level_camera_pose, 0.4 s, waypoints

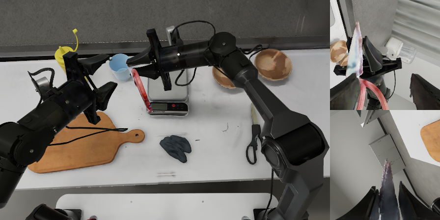R -88 569 359, -96 26 -3, 25 86 -45, 22. L -127 481 291, 51 34 80, -8 -90 43, 58. Camera 863, -1 92 39, 100 1 0
R478642340404526497525586455022 L468620323551534580492410543058

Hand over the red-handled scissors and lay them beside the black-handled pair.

R486653334413549501546581463000 L466622320550537578493411546060
